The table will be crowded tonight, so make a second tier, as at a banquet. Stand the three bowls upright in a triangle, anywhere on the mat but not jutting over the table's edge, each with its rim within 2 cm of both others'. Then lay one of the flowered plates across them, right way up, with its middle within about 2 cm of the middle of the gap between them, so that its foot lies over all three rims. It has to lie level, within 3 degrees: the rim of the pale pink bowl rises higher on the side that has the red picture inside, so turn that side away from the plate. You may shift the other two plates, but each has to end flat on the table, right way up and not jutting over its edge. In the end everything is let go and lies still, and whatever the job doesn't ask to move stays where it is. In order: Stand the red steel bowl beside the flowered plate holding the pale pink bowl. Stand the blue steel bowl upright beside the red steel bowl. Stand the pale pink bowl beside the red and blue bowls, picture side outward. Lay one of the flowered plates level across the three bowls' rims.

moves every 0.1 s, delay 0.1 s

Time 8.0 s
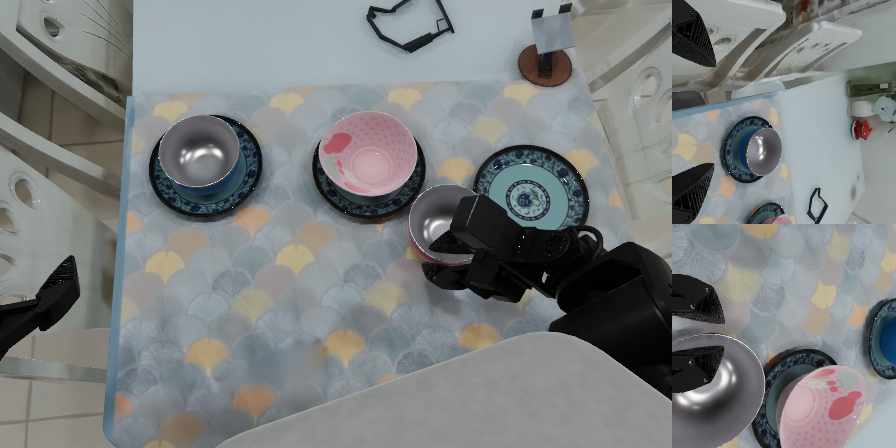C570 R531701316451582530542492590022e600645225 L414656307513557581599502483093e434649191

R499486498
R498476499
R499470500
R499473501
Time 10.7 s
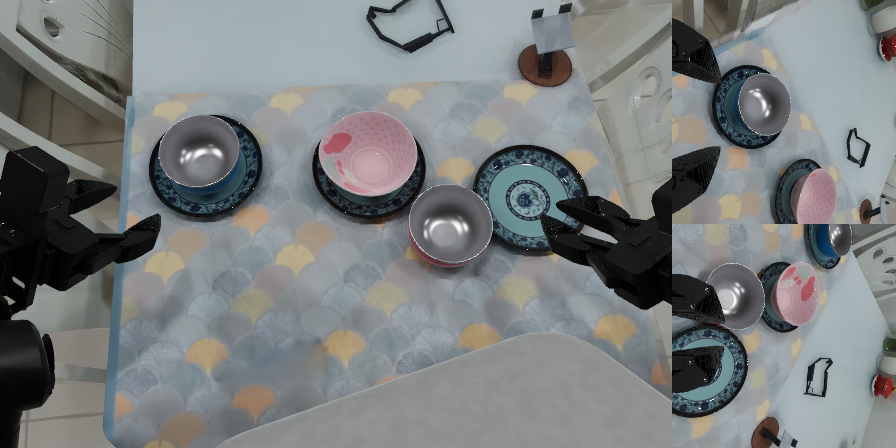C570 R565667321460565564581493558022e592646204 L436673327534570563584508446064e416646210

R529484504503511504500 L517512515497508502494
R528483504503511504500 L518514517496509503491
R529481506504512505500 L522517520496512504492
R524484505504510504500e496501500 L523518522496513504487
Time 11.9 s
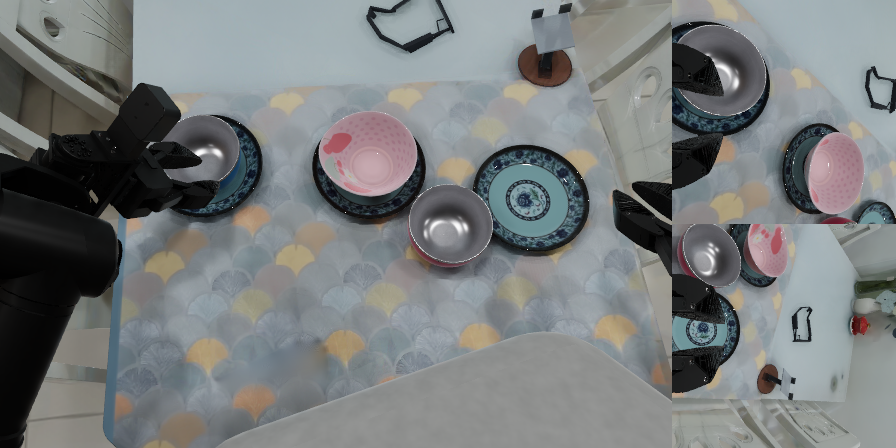C570 R582656324471556577593498536022e586648202 L454687343543580541561507421038e413639236

R502500499 L503502503
L505503503500502501500
L505503504
L504503504499502501500
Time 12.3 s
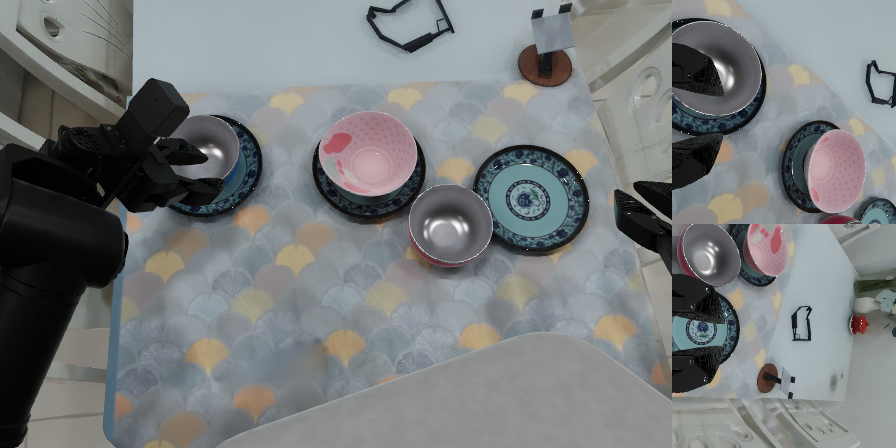C570 R583656324472557578593497536022e588647202 L455688344543581540559507420038e414639239

L504503504
Re509496498 L504503503499502500500
Re508497498 L503502501
R502501500 L501501501
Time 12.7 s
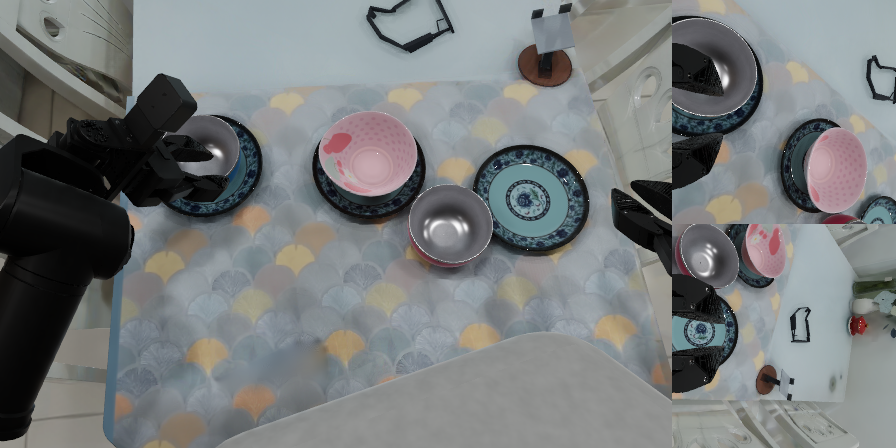C570 R582656324472556578593498536022e589647201 L457689345544582538558507419038e414638241

hold
hold
hold
hold
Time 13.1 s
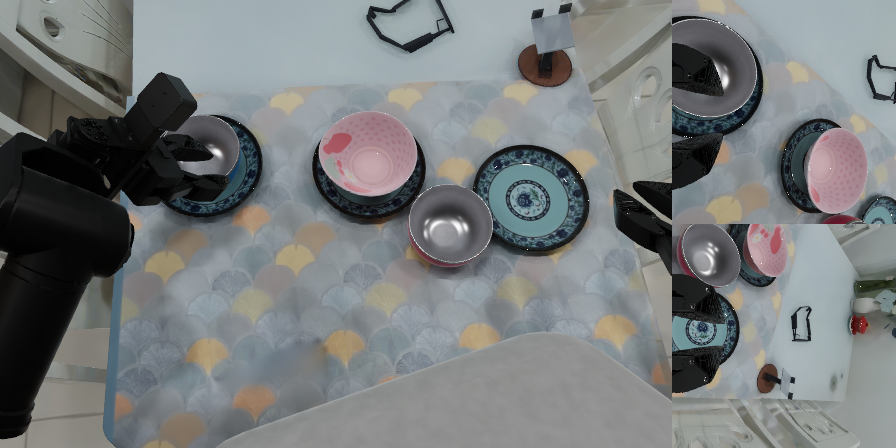C570 R582656324472556578593498536022e589646201 L457690346544582538557507418038e414638241

hold
hold
hold
L500507500500500500493
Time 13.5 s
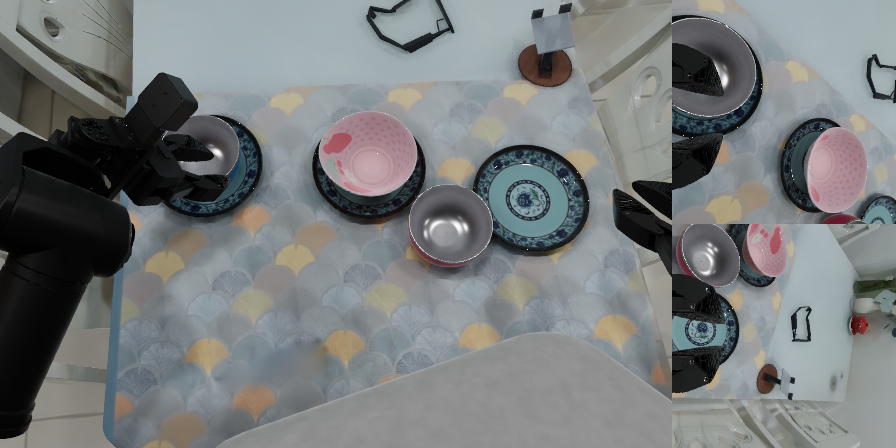C570 R582656324472556578593498536022e590646201 L457690346544582537557507418038e414638241

L500513500500500500493
L499519500500500500490
L499521500500500500493
L499520499499499500492
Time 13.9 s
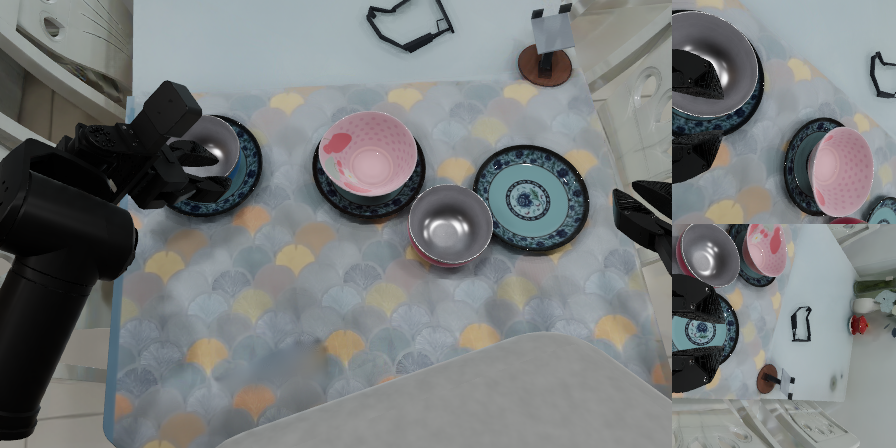C570 R582656324472556578593498536022e590646201 L457694346544581538557507418030e415639241

L499517499499499500495
L499512500
L499510500
L499505500500500500476
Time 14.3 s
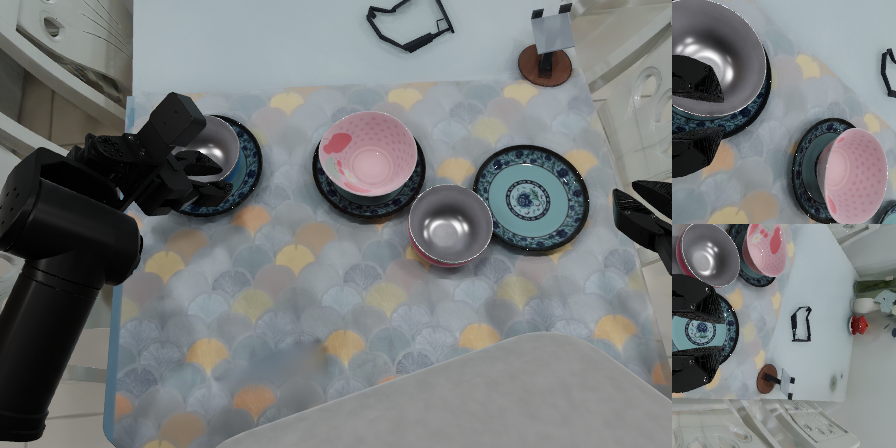C570 R582656324472556578593498536022e590646201 L457700346544582538557507418025e417640240

L499502499500500500476
L499501499500500500484
hold
hold
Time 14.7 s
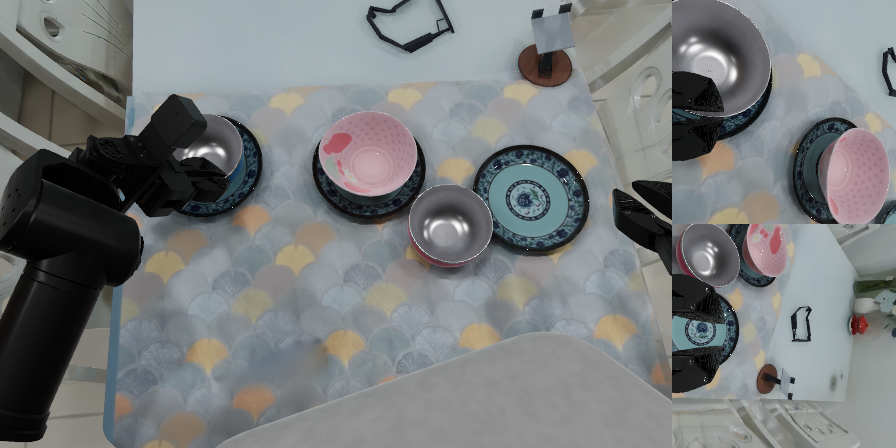C570 R582656324472556578593498536022e590646201 L457701346544581537557507418004e417640240

hold
L499493499
L499485499
L500479502
L500477504
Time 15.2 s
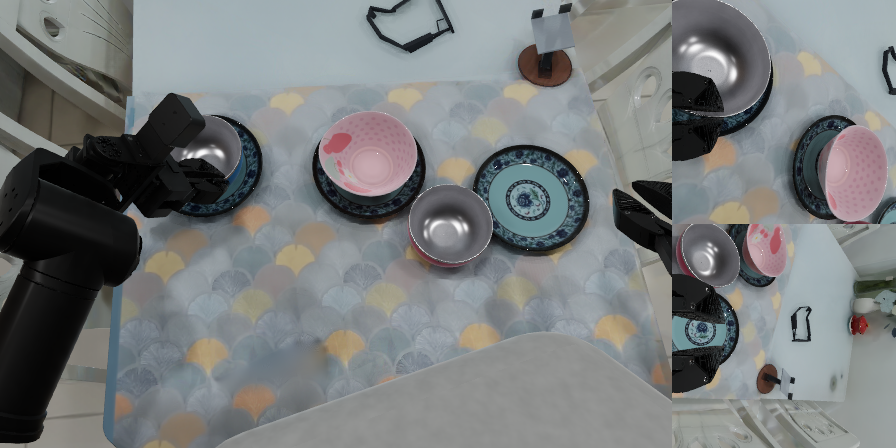C570 R582656324472556578593498536022e590646201 L457698345544582536557505418004e416640240

L499485504
L499493503
L499497502
L499497502
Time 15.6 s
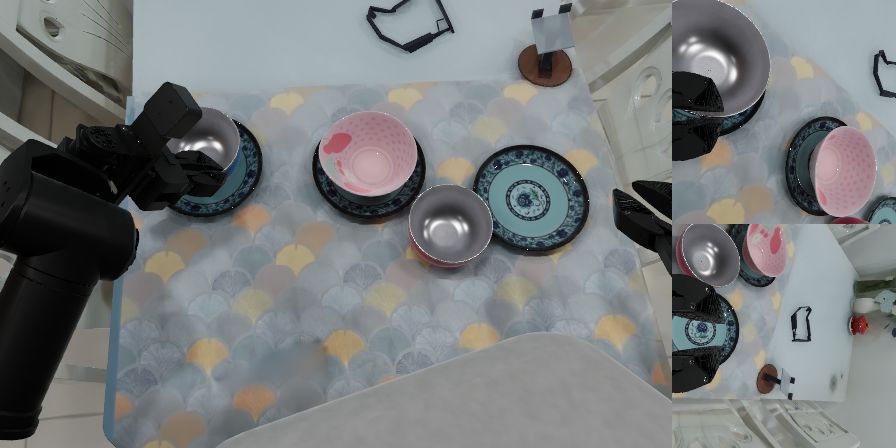C570 R582656324472556578593498536022e590646201 L457694346544582537557506418004e416639241

L499497502
L499498502
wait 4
L507496494500502500498
L514491489500505500498
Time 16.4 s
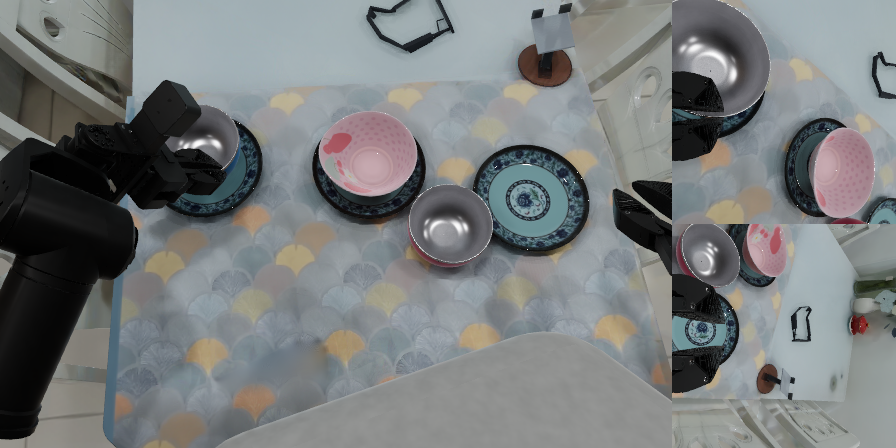C570 R582656324472556578593498536022e590646201 L457693346544582537557507418004e415639241

L522487482500508500498
L526487478500510500498
L518492485500507500498
L518493485499506501498
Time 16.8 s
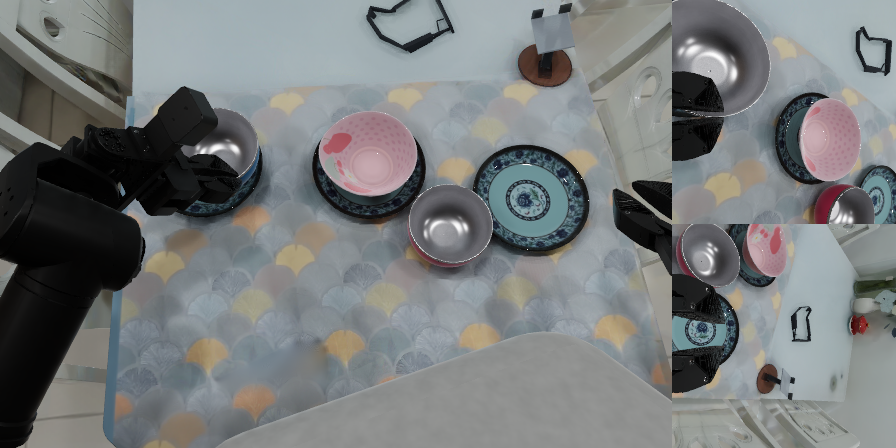C570 R582656324472556578593498536022e590646201 L465688340548581533548507413004e414639240

L522490480499508501498
L520491486500507500498
L518493486500507500498
L523493480500508500498
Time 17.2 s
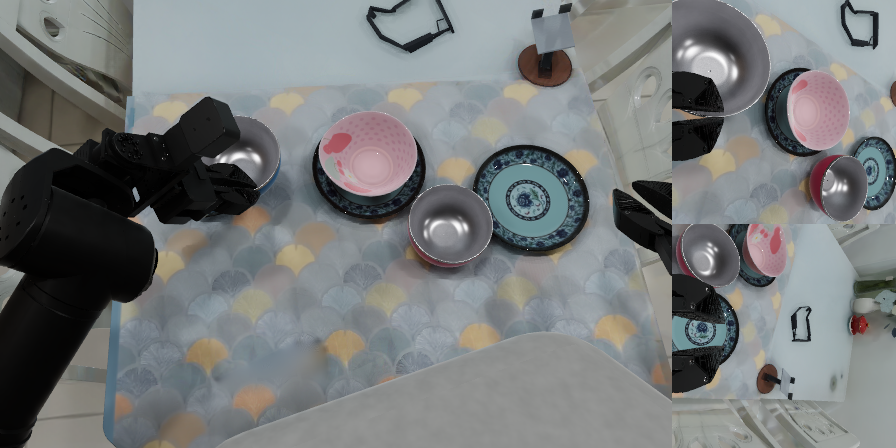C570 R582656324472556578593498536022e590646201 L471685334550582528540507409004e413638239

L519494485500507500498
L520497483500507500498
L524497480499508500498
L520497483499507500498
